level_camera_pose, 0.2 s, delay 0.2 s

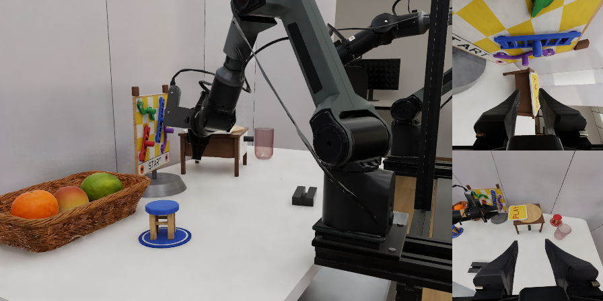R 231 0 1170, -82 53 19, 22 0 97, 51. L -80 136 1040, -28 25 93, 13 -95 29, 35. Camera 282, 0 18 98, 100 0 0
R558500543418553519522500597051 L480534510472525593513405529035

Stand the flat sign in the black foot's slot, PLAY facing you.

R558500543418553519522500597050 L486536516484518597505402519034
